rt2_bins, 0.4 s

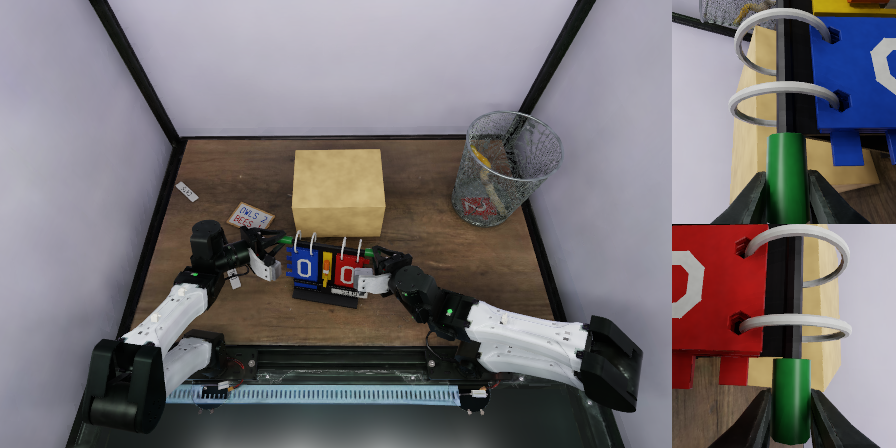R 221 -85 172, 83 44 -33, 39 -4 92, 20. L 266 146 170, 52 -81 -29, -39 8 -92, 20. Camera -172 3 959, 52 1 -86, 0 -100 -1

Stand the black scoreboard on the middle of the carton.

0 124 126 151 128 129 141 255 113 127 152 128 129 140 255
